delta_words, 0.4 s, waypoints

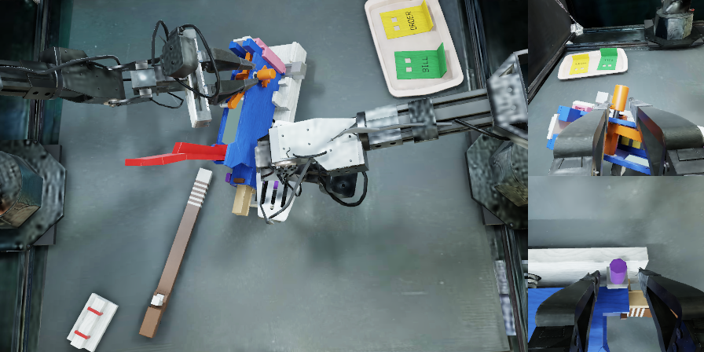R 10 792 186, -1 100 2, -19 1 -98, 34. L -27 720 350, 96 20 20, 19 7 -98, 15. Camera 874, -1 97 24, 100 1 0

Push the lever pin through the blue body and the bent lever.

R right 4 down 6 cw 1 tipright 1 close 1 L left 2 down 11 near 2 tipleft 2 open 2
